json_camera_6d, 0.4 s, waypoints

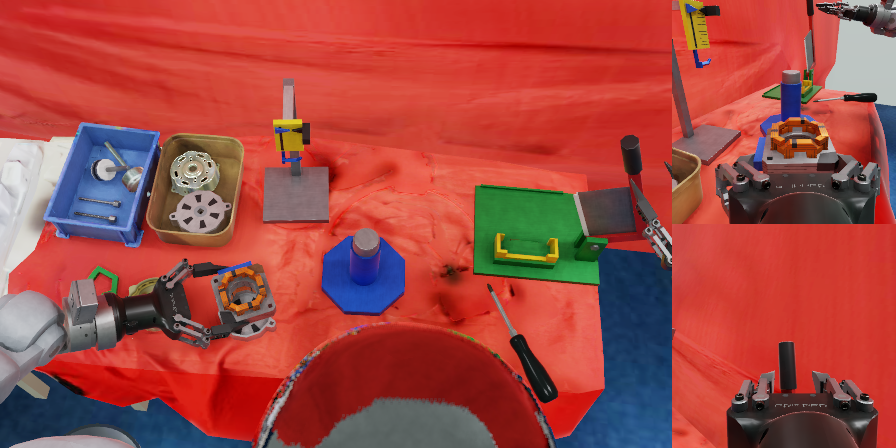R 403 -59 951, -42 -86 30, 87 -47 -12, 45. L -144 105 1105, 90 -13 42, 33 83 -44, 91. Camera 1107, 0 -46 -89
{"right": {"position": [0.403, -0.059, 0.951], "rotation": [-0.240, -0.210, -0.948, 0.874, -0.473, -0.116], "gripper": 0.045}, "left": {"position": [-0.144, 0.105, 1.105], "rotation": [0.294, -0.537, -0.791, 0.328, 0.834, -0.444], "gripper": 0.091}}

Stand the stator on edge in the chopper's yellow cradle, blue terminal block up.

{"right": {"position": [0.403, -0.059, 0.951], "rotation": [-0.238, -0.209, -0.948, 0.874, -0.471, -0.116], "gripper": 0.045}, "left": {"position": [-0.143, 0.100, 1.101], "rotation": [0.284, -0.530, -0.799, 0.327, 0.837, -0.439], "gripper": 0.050}}
